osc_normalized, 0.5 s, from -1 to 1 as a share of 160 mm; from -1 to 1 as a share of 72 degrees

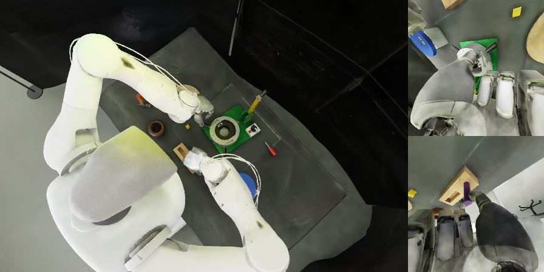R 248 -21 93, -2 6 -100, -2 -100 -6, 17, tips -46 -83 196, -44 -106 195, -27 -77 97, -7 -79 92, 11 -87 82. L 418 92 131, -22 -17 -96, 89 37 -26, 26, tips -47 76 195, -48 112 195, -27 78 99, -5 79 94, 13 85 84. Camera 222 -158 1119, 14 19 -97, 75 -66 -2

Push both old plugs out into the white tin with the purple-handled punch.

[-0.001, -0.002, 0.047, 0.001, 0.000, 0.002, 1.00, 0.003, -0.006, -0.003, 0.000, 0.000, 0.000, 0.000, 0.000, 0.000, 0.000, 0.000, 0.000, 0.000, 0.000, 0.000, 0.000, 0.000, 0.000, 0.000, 0.000, 0.000, 0.47, 0.000, 0.000, 0.000, 0.000, 0.000, 0.000, 0.000, 0.000, 0.000, 0.000, 0.000, 0.000, 0.000, 0.000, 0.000]
